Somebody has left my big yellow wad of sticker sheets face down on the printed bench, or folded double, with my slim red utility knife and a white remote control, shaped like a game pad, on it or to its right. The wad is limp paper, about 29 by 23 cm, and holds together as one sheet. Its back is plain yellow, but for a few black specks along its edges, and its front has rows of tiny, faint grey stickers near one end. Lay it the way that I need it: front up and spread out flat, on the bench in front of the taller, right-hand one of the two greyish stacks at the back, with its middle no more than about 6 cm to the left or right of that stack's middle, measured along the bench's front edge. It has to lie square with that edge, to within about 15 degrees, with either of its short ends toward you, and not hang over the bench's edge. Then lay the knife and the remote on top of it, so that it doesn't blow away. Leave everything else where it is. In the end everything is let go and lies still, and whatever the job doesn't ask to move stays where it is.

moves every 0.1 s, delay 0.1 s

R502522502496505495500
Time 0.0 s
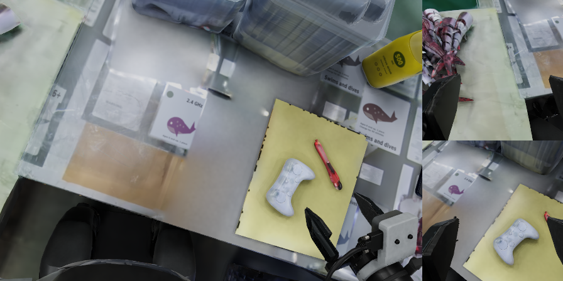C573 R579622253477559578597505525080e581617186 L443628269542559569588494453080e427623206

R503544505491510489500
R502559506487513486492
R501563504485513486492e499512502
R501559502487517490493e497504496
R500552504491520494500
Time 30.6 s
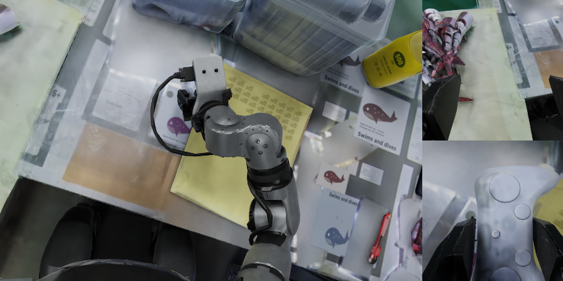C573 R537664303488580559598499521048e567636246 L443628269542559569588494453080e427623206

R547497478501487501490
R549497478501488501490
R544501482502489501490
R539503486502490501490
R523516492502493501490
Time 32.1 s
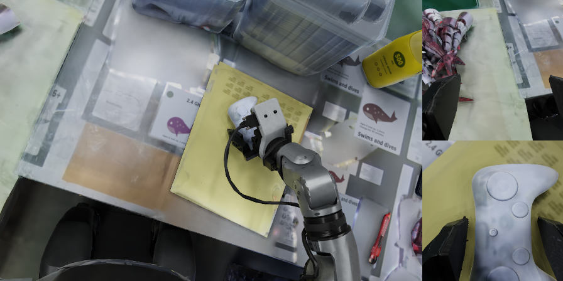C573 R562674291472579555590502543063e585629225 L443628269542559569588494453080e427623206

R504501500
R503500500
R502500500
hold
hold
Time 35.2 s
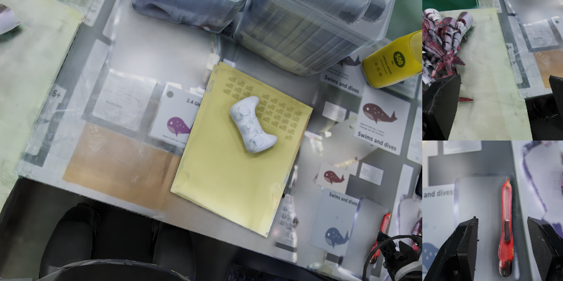C573 R639665236525578558591502458044e585619196 L443628269542559569588494453080e427623206

R500503495
R499502496
R500501497
hold
hold
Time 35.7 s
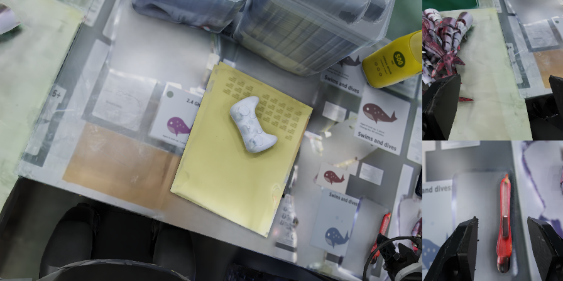C573 R639666235524579556591502459044e586619197 L443628269542559569588494453080e427623206

hold
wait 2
R503509504
R507518507
R507524505
R505528497497501500500
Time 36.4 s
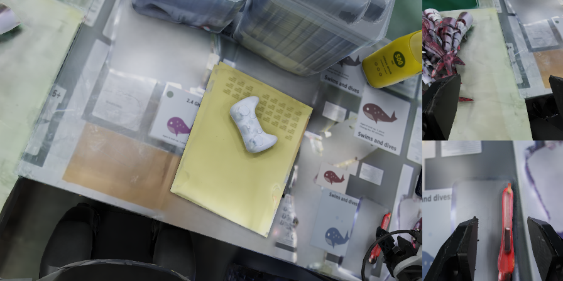C573 R640668238524577559591502459044e586621201 L443628269542559569588494453080e427623206

R501524493496501500500
R500518495
R499511496498499500460
R499506498499499500460
R498505497499500501471
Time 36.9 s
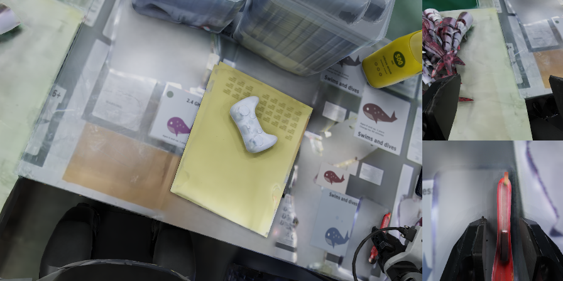C573 R641675238525578557591501458021e587625206 L443628269542559569588494453080e427623206

R497504498499500502487
R497504499499500502487
R497504498499500502487
R498480498
R498456499
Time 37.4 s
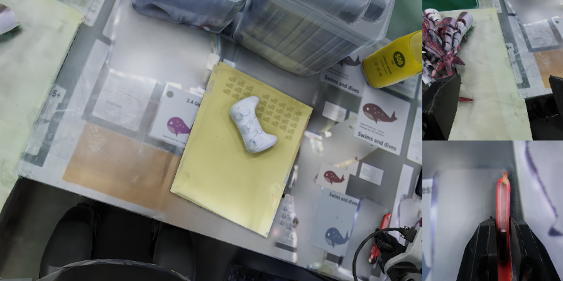C573 R641675237525579556591501459014e587624206 L443628269542559569588494453080e427623206

R498460505
R499474518506498499490
R501489513505499499490
R503493505
R503494504
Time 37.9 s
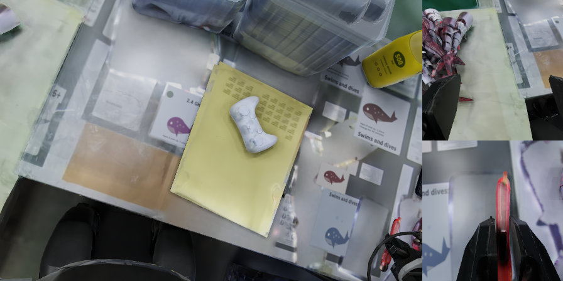C573 R640666236523581554591502459014e587618201 L443628269542559569588494453080e427623206

R503494504
R502494504
R501496503
R501498502
hold
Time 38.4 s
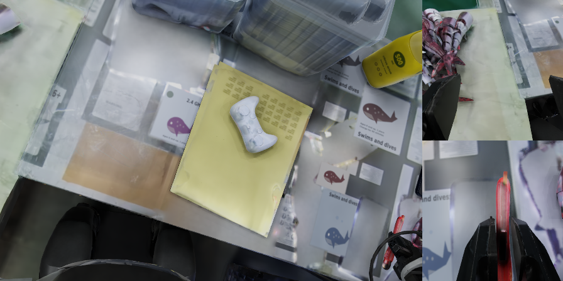C573 R641665237524579556591502459014e587618201 L443628269542559569588494453080e427623206

hold
hold
hold
R479501507499492500490
R459500515500484500490
R443497528503477501490
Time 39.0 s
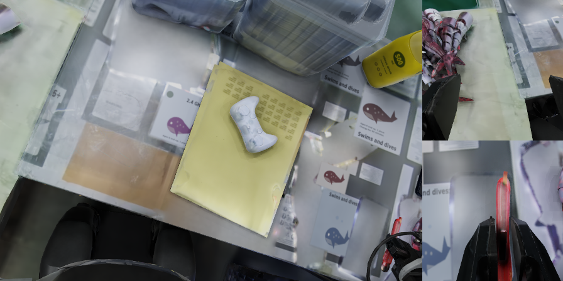C573 R638666236522581554593500463014e586618198 L443628269542559569588494453080e427623206

R442492536506476500490
R442492533505476500490
R442494529504476500490
R443494527503477500490
R443495525503477500490
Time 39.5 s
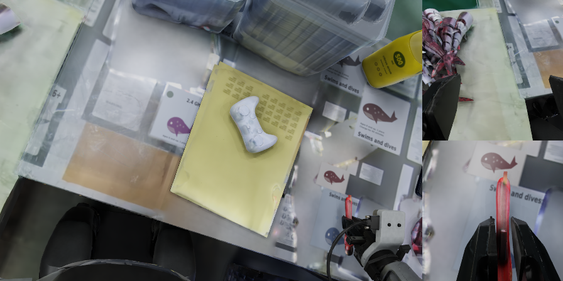C573 R612665246500580559600501499014e582616188 L443628269542559569588494453080e427623206

R443496524502478500490
R443497523502478500490
R442499521501478501490
R442499521501478501490
R441499521501478501490
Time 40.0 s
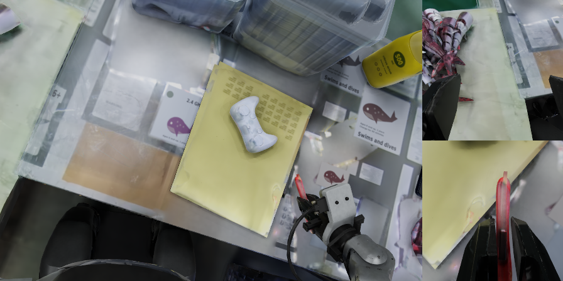C573 R587664256479580556594500534014e583614190 L443628269542559569588494453080e427623206

R441500520501478501490
R447504516500479502490
R452508514500480502490
R468521508499489502490
R481533502499496502490
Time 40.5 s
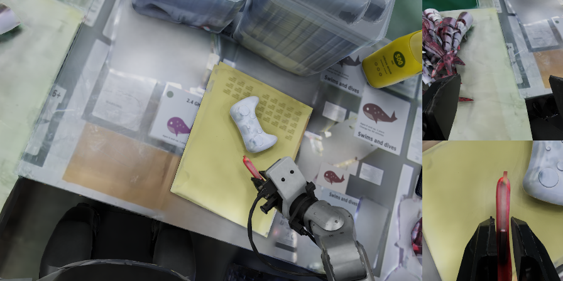C573 R564665265462579547577499564014e587614200 L443628269542559569588494453080e427623206

R492531497e499523503
R498522498
R499510500500500500524
R500503501501500500524
R500501501501500501518
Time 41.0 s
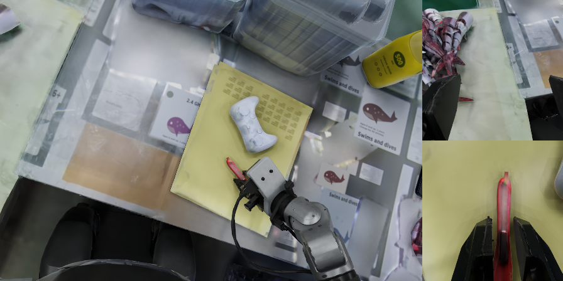C573 R560674264459579545575502566026e587619203 L443628269542559569588494453080e427623206

hold
R501501502
hold
hold
hold
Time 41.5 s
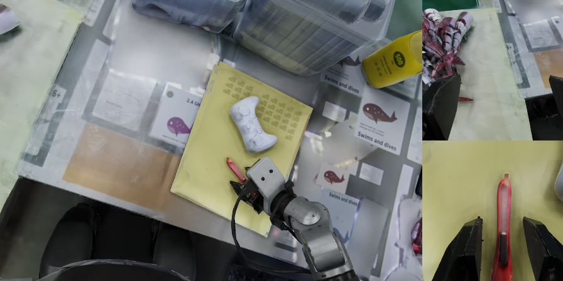C573 R560674265458578546575502566036e587619202 L443628269542559569588494453080e427623206

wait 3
R501479499
R502458498
R508446494
R515444494504498502500
R529451488505499501500
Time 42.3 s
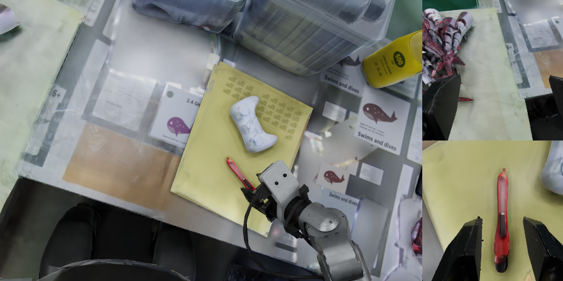C573 R564665260460581543577504564036e587612199 L443628269542559569588494453080e427623206

R538454484506498499500
R544459479506498498500
R545460477505497497500
R529473486504498498500
R514485495503498498500
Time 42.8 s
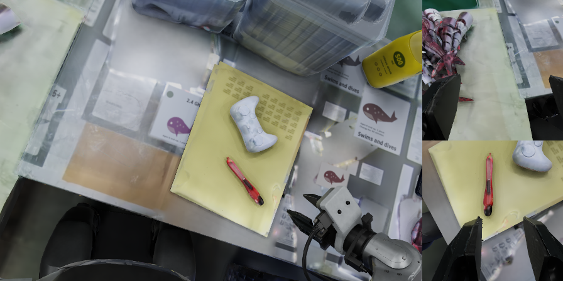C573 R580649251459579545577503564036e583611189 L443628269542559569588494453080e427623206

R502493500
R500495501
R500496501
R500496501
R500497501
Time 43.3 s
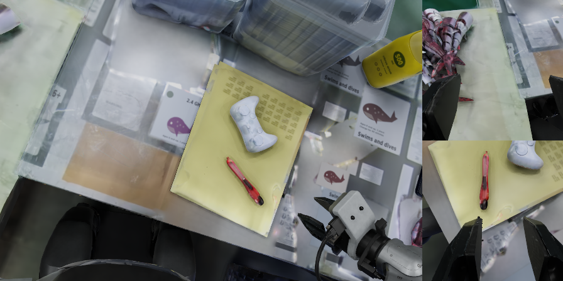C573 R582647250459579546576502565036e582610188 L443628269542559569588494453080e427623206

hold
hold
hold
hold
hold
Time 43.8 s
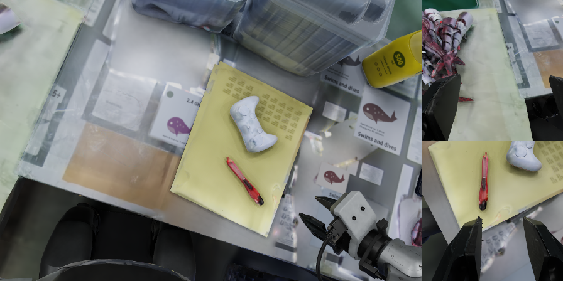C573 R582646250459578547576501565036e582610188 L443628269542559569588494453080e427623206

hold
hold
hold
hold
hold
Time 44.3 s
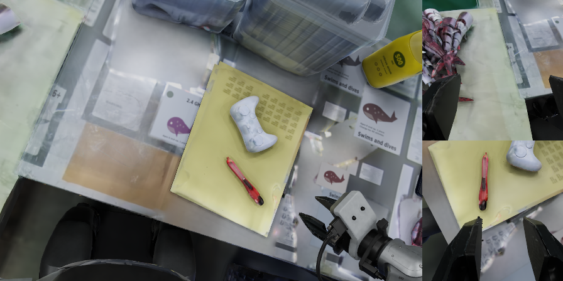C573 R582646250459579547576501565036e582610188 L443628269542559569588494453080e427623206

hold
hold
hold
hold
hold
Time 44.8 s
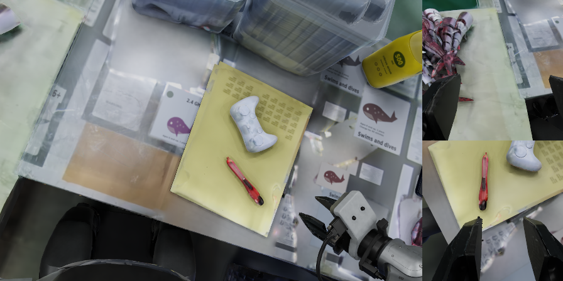C573 R582646250459579547576501565036e582610188 L443628269542559569588494453080e427623206

done
